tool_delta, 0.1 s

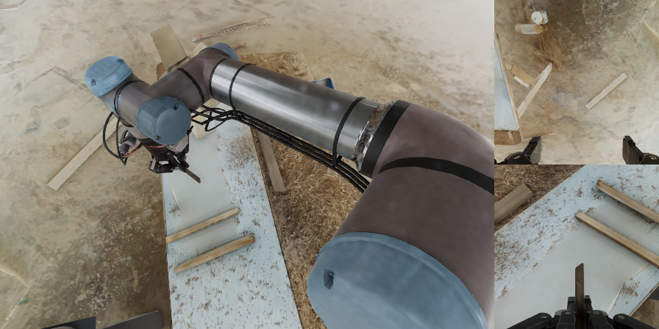R -120 634 301, 28 96 -9, -52 7 -85, 11. L -500 340 205, -9 88 47, -98 1 -21, 87. Camera 773, 8 89 44, 100 -9 0

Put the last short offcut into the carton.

R503476449501468511489 L500500500500500500501
